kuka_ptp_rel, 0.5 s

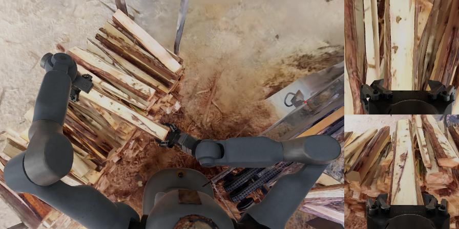R joints -143 -53 100 130 102 -18 31, 362 128 970, 35 69 -63, 89 -45 0, 75. L joints 97 65 -23 -75 -43 -30 52, 530 484 1015, 8 16 -98, -89 45 1, 93. Camera 220 59 1937, 23 1 -97, 4 -100 0

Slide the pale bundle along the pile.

R: PTP_REL {A1 0.02, A2 0.11, A3 -0.03, A4 0.04, A5 -0.06, A6 -0.01, A7 -0.07}
R: GRIP(34.8)
L: PTP_REL {A1 0.99, A2 -0.43, A3 -2.16, A4 1.15, A5 -0.47, A6 1.45, A7 1.88}
L: GRIP(93.7)
